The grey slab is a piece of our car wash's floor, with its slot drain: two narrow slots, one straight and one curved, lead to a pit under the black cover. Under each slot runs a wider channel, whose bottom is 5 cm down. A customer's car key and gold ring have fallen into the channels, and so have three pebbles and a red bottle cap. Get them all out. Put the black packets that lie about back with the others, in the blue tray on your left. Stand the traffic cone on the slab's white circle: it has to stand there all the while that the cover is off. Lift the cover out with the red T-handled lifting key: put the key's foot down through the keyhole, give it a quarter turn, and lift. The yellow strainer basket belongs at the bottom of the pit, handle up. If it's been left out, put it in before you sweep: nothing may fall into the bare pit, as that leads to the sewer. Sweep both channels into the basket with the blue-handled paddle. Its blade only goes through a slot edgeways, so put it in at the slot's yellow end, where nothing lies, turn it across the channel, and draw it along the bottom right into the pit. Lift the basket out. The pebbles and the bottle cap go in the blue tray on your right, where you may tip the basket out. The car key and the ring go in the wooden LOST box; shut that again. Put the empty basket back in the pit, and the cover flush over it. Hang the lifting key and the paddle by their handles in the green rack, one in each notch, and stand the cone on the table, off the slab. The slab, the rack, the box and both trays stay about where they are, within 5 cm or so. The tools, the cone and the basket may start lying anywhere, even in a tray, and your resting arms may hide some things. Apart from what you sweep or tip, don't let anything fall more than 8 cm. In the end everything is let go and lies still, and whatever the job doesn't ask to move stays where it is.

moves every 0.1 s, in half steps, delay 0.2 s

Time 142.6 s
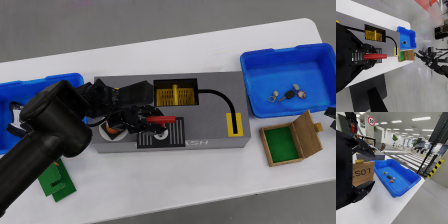C569 R617747343438550561555583488088e649650251 L498719327564577503502502400021e413665253

R489494519500496488500 L514496551
R493502521497494479500 L518500564
R487498528499494478500 L523498574
R486494522500496488500 L513496549e540506529
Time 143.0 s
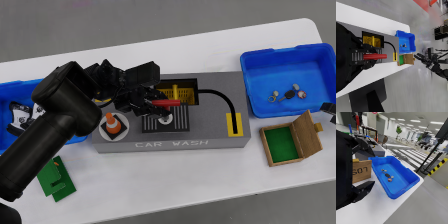C569 R617748347445561557567573488088e649649251 L502720340564577503502502400021e422666262

R487498518500494488500 L513500547e544506527
R493504521497494479500 L519506560
R487500528497494477500 L523510570
R484496522500494488500 L513504549
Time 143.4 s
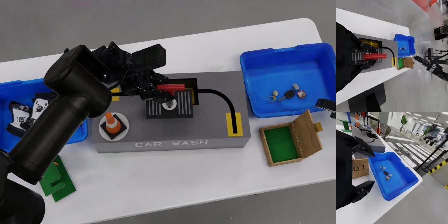C569 R616749350451567555576564489088e649649253 L504721349564577503502503400021e431666269

R486502524499492484500 L511510546
R491512531495492469500 L515518557500500498490
R483508544497490465500 L514510539
R481506544497490465500 L501500516
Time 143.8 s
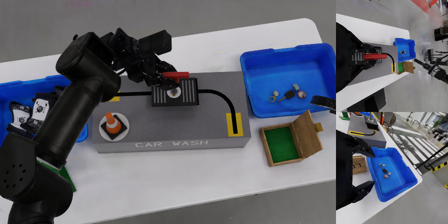C569 R616751354460576551586551490088e647649258 L508724360564577503501503400021e443665275

R486512538495490465500 L497494506
R486510538495490469500 L504494503
R490506527497494481500 L504492503
R495504521499494484500 L502494502
